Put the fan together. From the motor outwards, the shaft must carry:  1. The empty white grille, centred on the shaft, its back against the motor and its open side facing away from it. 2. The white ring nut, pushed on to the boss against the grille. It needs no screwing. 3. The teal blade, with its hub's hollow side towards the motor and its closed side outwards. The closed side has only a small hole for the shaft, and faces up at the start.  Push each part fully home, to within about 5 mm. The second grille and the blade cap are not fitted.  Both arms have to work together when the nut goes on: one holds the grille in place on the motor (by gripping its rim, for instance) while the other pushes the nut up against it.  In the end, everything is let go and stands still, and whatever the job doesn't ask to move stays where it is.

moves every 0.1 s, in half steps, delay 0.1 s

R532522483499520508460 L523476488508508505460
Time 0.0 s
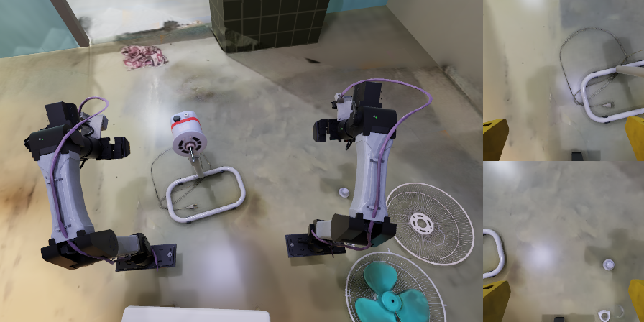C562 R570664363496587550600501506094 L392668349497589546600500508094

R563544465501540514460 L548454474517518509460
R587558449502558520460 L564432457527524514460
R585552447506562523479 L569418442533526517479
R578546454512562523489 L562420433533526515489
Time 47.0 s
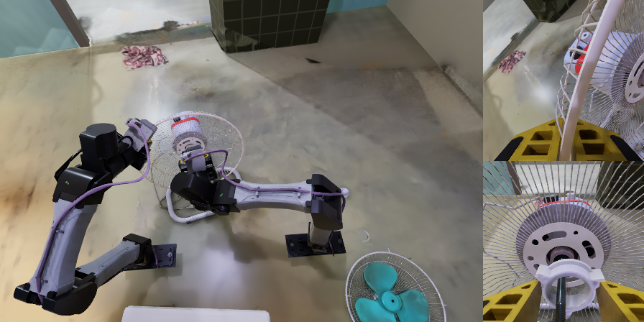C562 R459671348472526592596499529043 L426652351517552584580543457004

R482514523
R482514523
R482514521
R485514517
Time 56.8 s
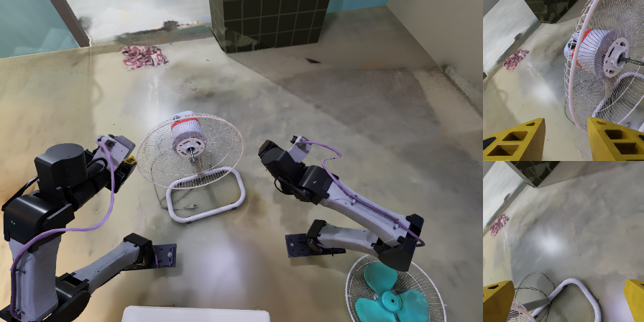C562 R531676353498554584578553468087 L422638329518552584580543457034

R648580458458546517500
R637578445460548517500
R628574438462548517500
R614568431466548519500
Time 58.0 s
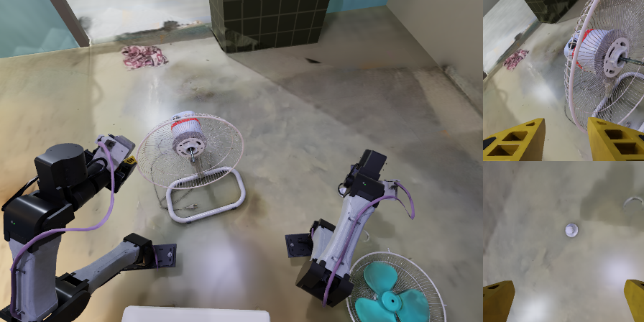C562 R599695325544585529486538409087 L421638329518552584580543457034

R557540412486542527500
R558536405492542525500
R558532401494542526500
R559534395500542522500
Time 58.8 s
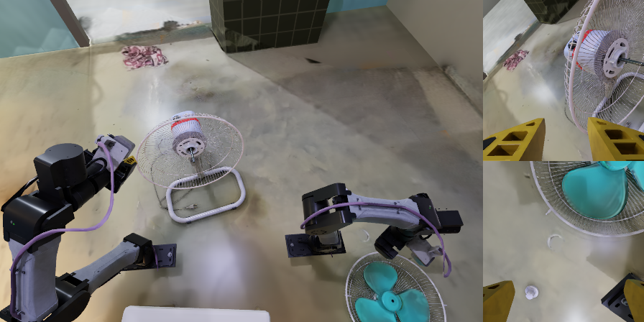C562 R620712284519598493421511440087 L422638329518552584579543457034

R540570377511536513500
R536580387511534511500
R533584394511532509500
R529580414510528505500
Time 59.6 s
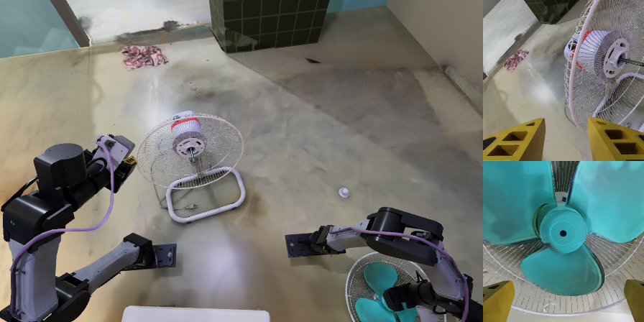C562 R629740247499600498402498479087 L422638329518551584579543457034

R510516499506510499500
R505496512504504496500
R503492514
R501492516
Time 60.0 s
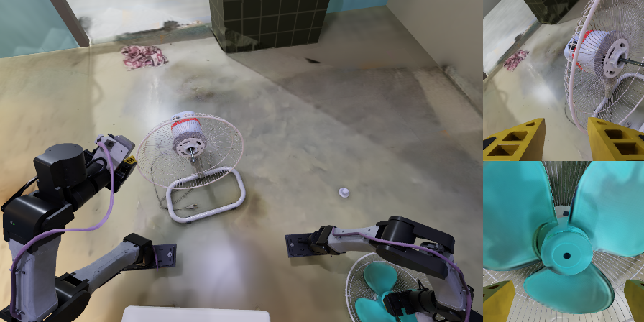C562 R630744244498600499401498484087 L422638329518551584580543457034

R499492518
R499494516
R497494514
R495494510
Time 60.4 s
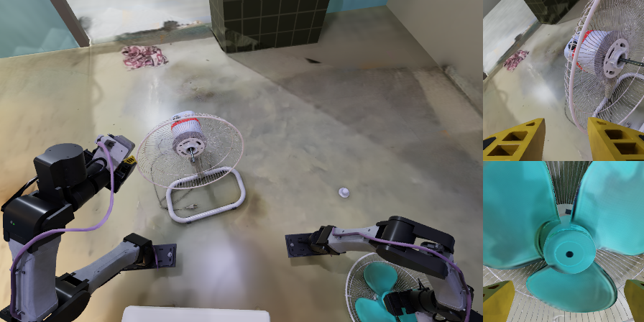C562 R631744244499600500401499485087 L422638329518551584580543457034

R495494508
R496496506
R496500506
R496502506
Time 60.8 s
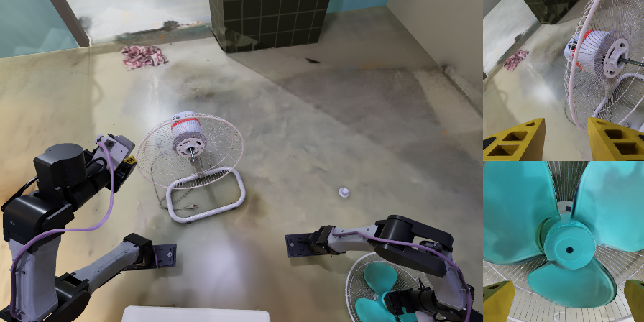C562 R631743245500600501401500485087 L422638329518551584580543457034

R498504504
hold
hold
hold
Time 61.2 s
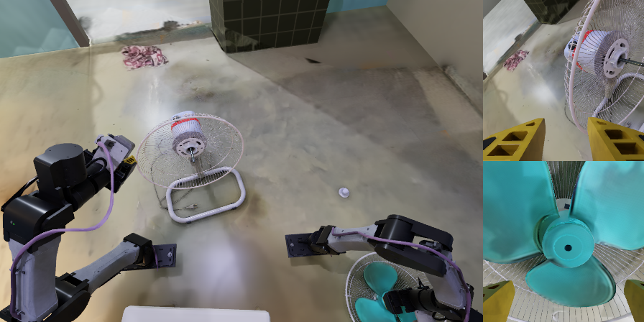C562 R630743245499600501401499485087 L422638329518551584580543457034

R498528498498492502500
R496554496496486502500
R499572494496484502500
R501582490496484502500
R505574486494486501500
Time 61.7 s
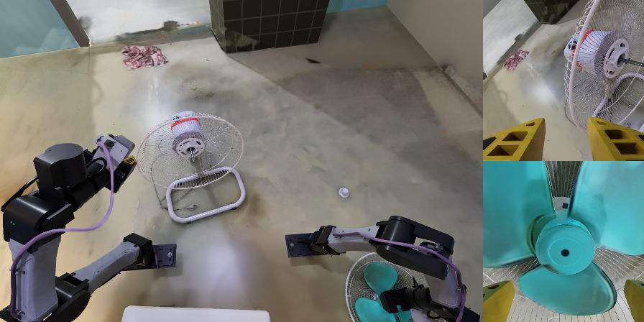C562 R629749246499600501402499482087 L422638329518551584580543457034

R507562485494490500500
R507548485494492500500
R505542488496494500500
R501534490
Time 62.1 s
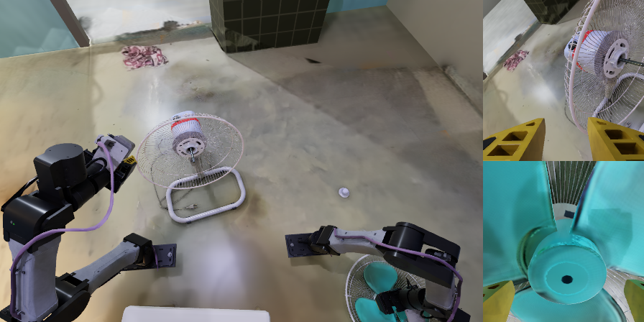C562 R630757246499600500402499478087 L422638329518551584580543457034

R499526492
R497520494
R497518494
R494518496498498504460
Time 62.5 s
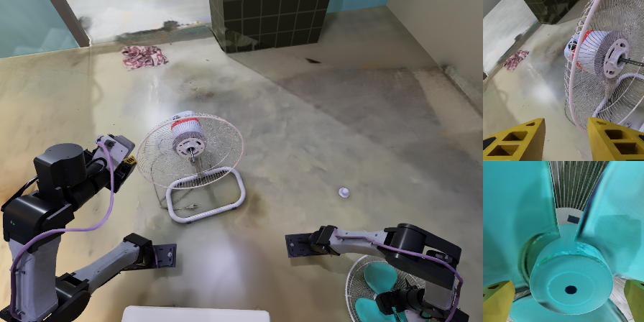C562 R630758245500600499402500478087 L422638329518551584580543457034

R494518496498498504460
R494516498500498504480
R494514498500498504488
R494514498500498504487
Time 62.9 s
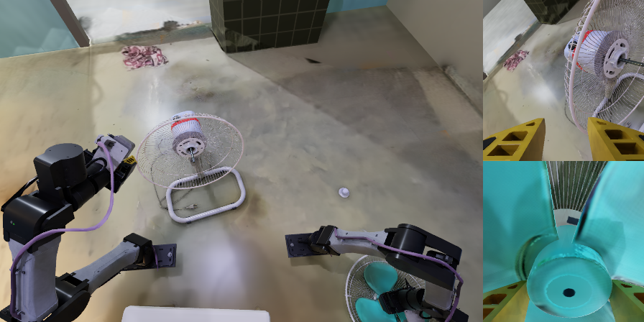C562 R630758245500600499403500478061 L422638329518551584580543457034

R494514498500498504487
R494514500
R492514499
R494500500
R494488500
R494462498
R496438498
R496408498
R504382494
R511368491497500494490
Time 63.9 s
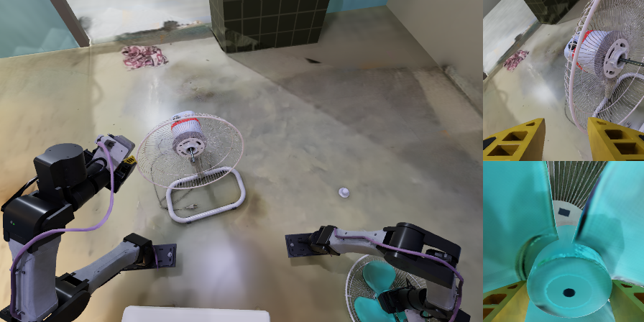C562 R628754246496600501403496476061 L422638329518551584580543457034

R506368495496500496490
R498406500
R492440503
R492464505
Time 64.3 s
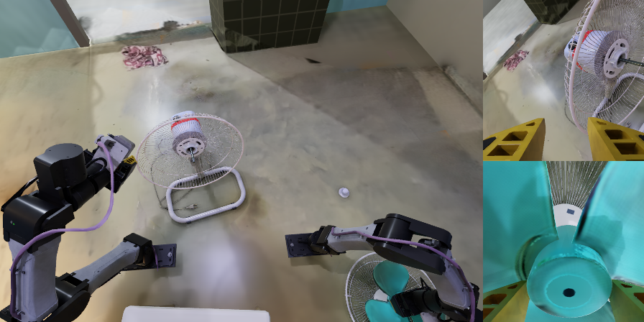C562 R631740244498600499403498476061 L422638329518551584579543457034

R496468502
R502468498
R506468497497502494490
R508470495497502494490
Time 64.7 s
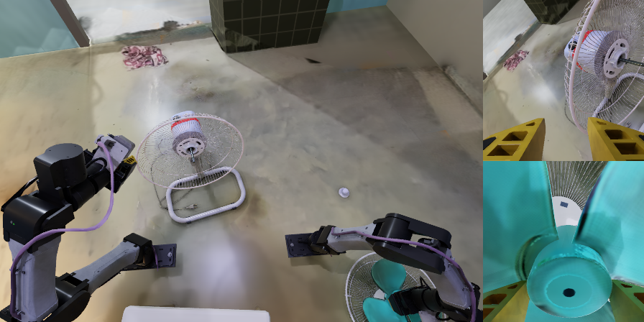C562 R629739245495600500403496476061 L422638329518551584579543457034

R508476495497502494490
R506486497
hold
hold
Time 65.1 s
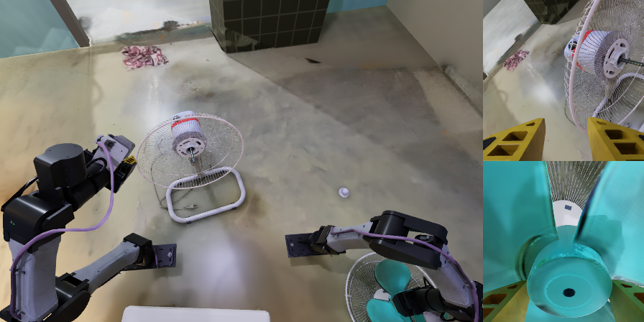C562 R630735244498600498403498476061 L422638329518551584579543457034

hold
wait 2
R504456526493486491490
R508408553487470485490
R507382589480454476490
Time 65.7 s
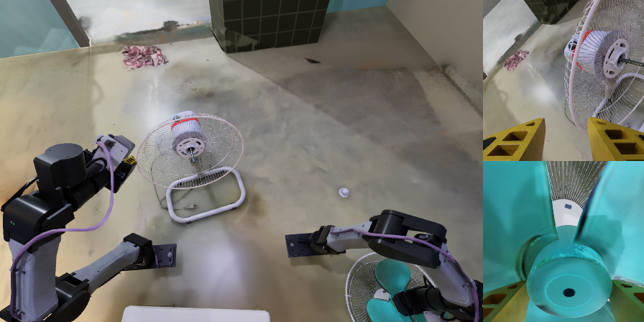C562 R631732246500600497403499474061 L422638329518551584579543457034

R500384614480446472490
R487420627482444474490
R483448629484444477490
R483464627486444475490
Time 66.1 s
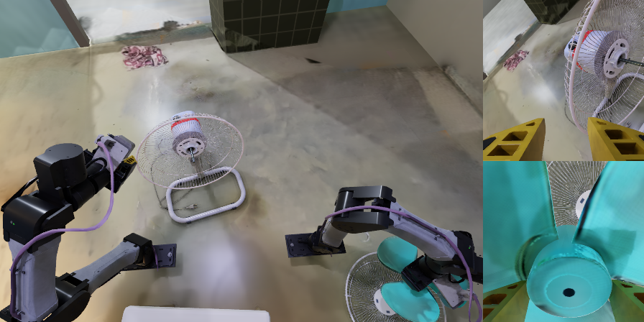C562 R632711265522597489416513448061 L422638329518551584579543457034

R488464625486446473490
R486464623489446469490
R484464623489446467490
R474466620493448467490
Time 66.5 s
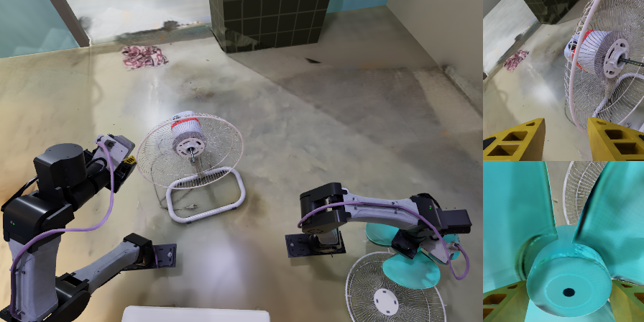C562 R628703288540591494441521422061 L422638329518551584579543457034

R470464620495448465490
R460462615499450468490
R450462612501450470490
R437460603504450472490
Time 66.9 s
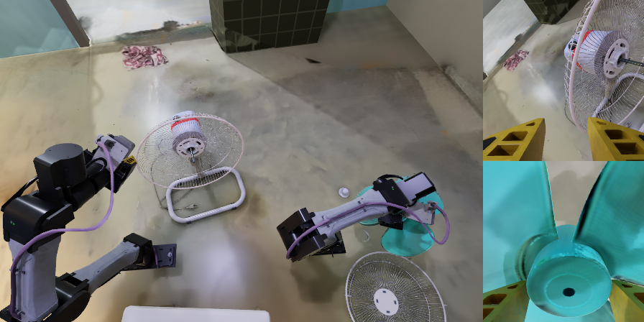C562 R620696310555583510476528407061 L422638329518551584579543457034

R428462596506450476490
R417464583506452480490
R409462577505452482490
R404456564507452483490
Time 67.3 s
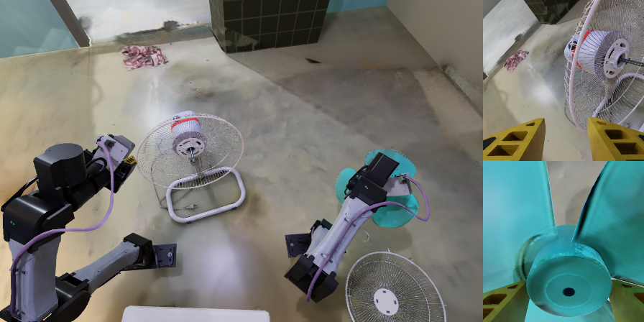C562 R604689327556575535514532407061 L422638329518551584579543457034

R403448556511452483490
R402446544515454483490
R403450536515456485490
R401454528513456485490
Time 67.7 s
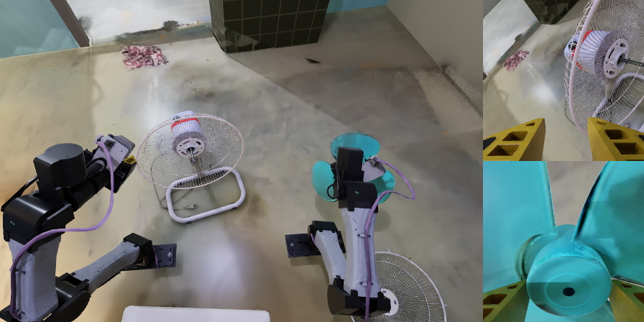C562 R583683337543570557550534420061 L422638329518551584579543457034

R402456524515458485490
R396458521515458485490
R392464519515458485490
R381466512519458484490
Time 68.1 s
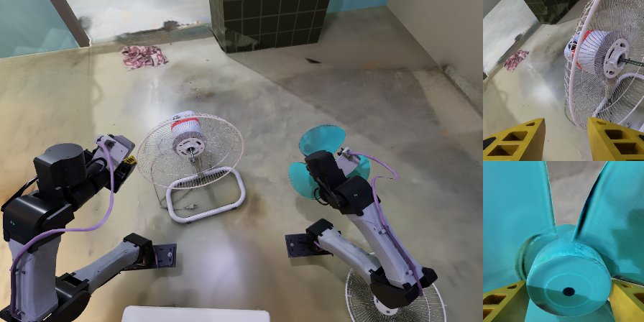C562 R562677339522566572577534446061 L422638329518551584579543457034

R373466507523458486490
R364468497529458486490
R358468488531460489490
R354470476535462491490
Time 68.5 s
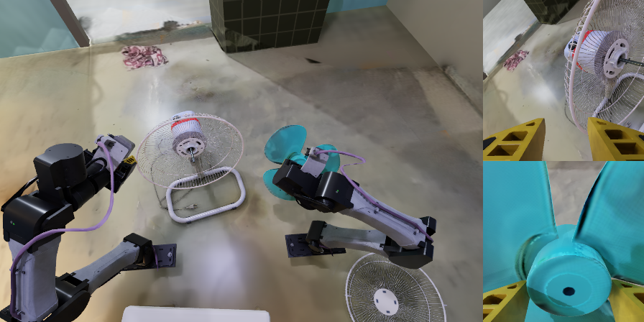C562 R539675337501561579593529477061 L422638329518551584579543457034

R352472470537464493490
R349476461538466497490
R345478455538468499490
R344480451540472501490
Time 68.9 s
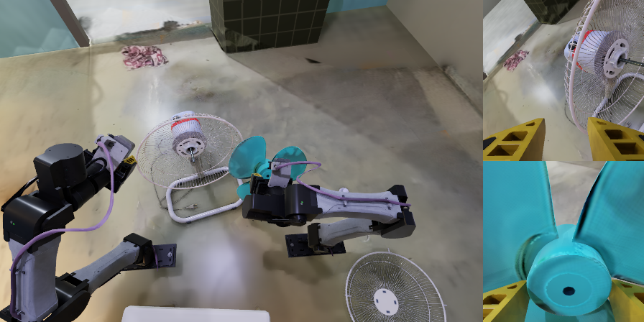C562 R514675329484552584598520506061 L422638329518551584579543457034

R342482451542474502490
R347486459542480498490
R352488468543484496490
R367486485541492495490
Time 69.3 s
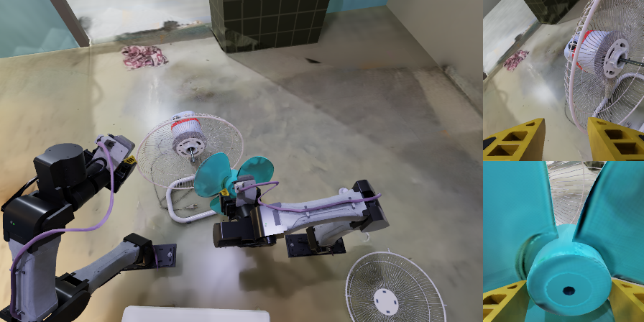C562 R489677320472541587596513524061 L422638329518551584579543457034

R378484494541498493490
R391484505539502493490
R401486514537506493490
R437486515528506496490
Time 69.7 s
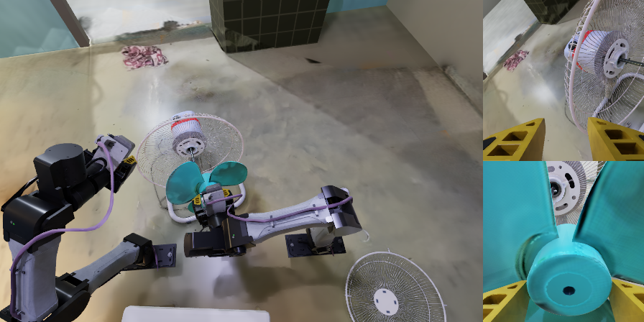C562 R470679318470530591595503531061 L422638329518551584579543457034

R465482513522506500490
R487480511516506501490
R493482509514508503490
R497486508510508503490
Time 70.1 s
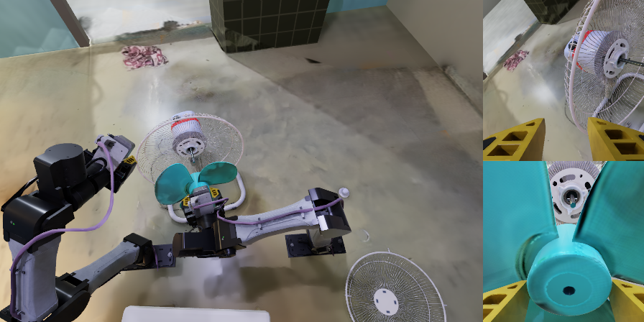C562 R465678319470524592595499531061 L422638329518551584579543457034

R497488508510508503490
R497494508508506503490
R500502506506504500490
R498504502
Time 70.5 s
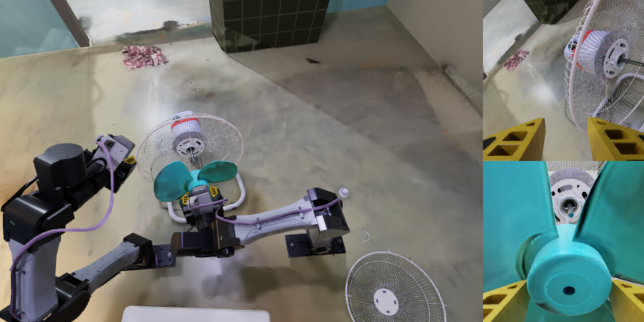C562 R464676320472521594596500529061 L422638329518551584579543457034

R500506500
R500508500
R500508498
R502506498
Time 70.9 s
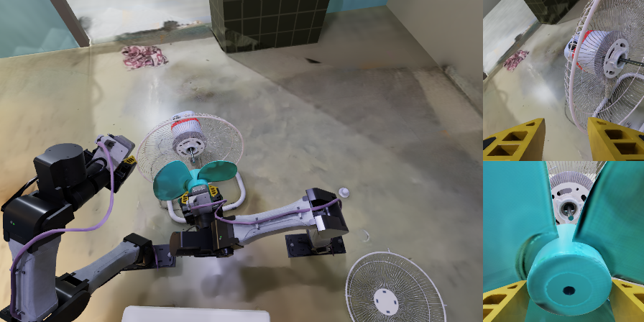C562 R464676320473519594596500528061 L422638329518551584579543457034

R502506498
R502506498
R502506498
R500504498
hold
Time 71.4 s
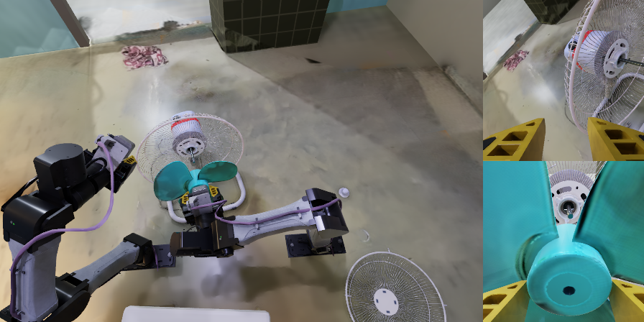C562 R464676320473519594596499528061 L422638329518551584579543457034

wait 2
R499482516
R499464532502496500490
R497456542
R496448546500494506490
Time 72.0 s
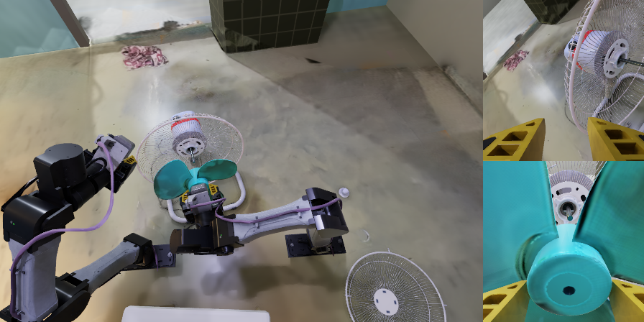C562 R464676322474519595596495527061 L422638329518551584579543457034

R489450533497492510490
R488464521497492510490
R487478515497492510490
R487484513497492510490
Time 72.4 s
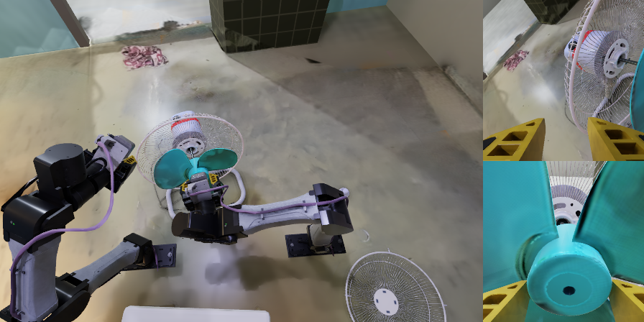C562 R464672328474518595596495527061 L422638329518551584579543457034

R489482513497494510490
R491480509497494510490
R492478503497494510490
R494480500495494510490
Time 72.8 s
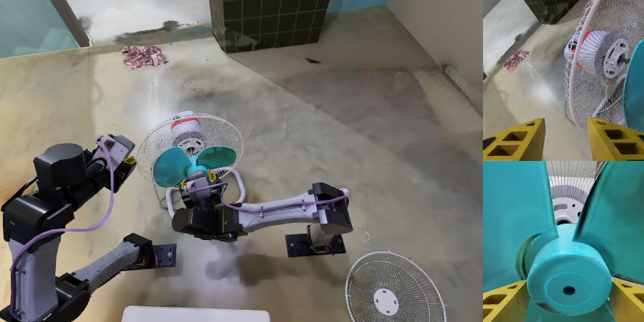C562 R463673330474518595596494528061 L422638329518551584579543457034

R494482500495494510490
R496482500495494510490
R496482500495494510490
R498480502497496510490
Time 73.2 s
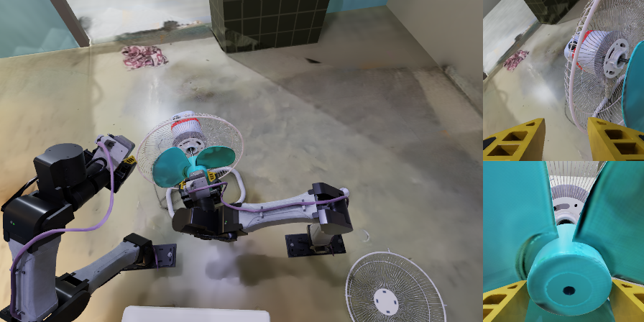C562 R463673330473518594596495529061 L422638329518551584579543457034

R500482502497498510490
R500486500499500508490
R498494500
hold
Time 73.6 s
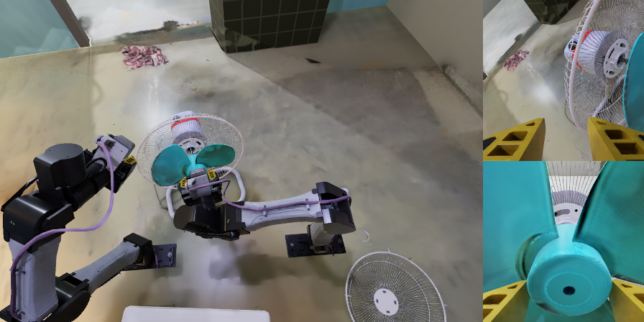C562 R463671330471518594595498530061 L422638329518551584579543457034

hold
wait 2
R498500504
R495500510
R493500513
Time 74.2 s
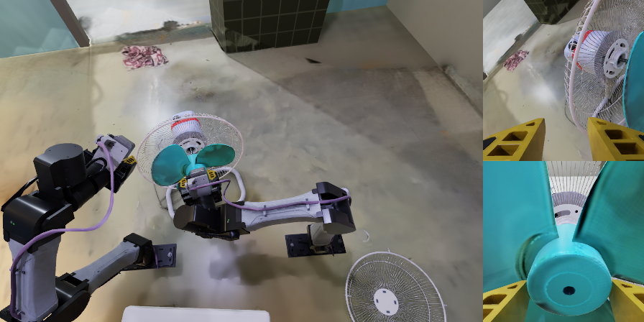C562 R463670330471518594595500530061 L422638329518551584579543457034

R493502517
R493504511
R492506505
R492508499
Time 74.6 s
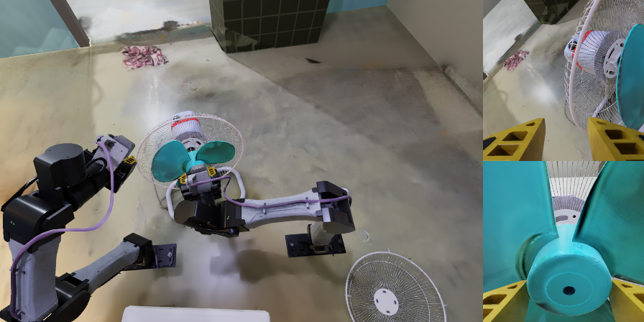C562 R462670333471518594596501529061 L422638329518551584579543457034

R494510500
R494510500
R494510500
R494510500
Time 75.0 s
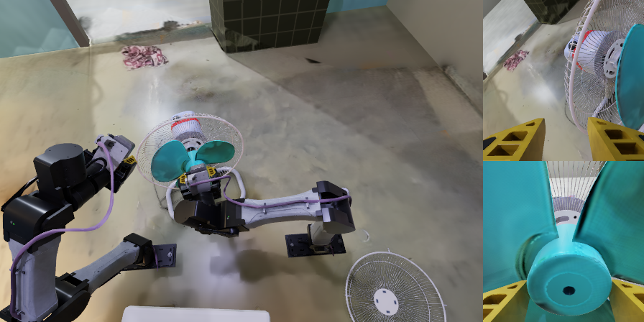C562 R462669333471518594596501529061 L422638329518551584579543457034

R496510500
R496510500
R498508500
R498504500
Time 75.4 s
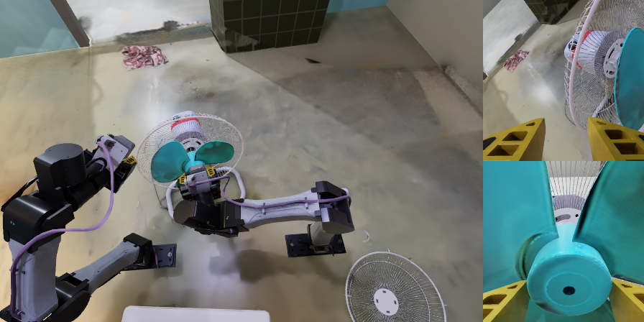C562 R462670333471518594595500530061 L422638329518551584579543457034

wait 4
R502500500
R502502502
hold
R502502504
R502502504
R502504504
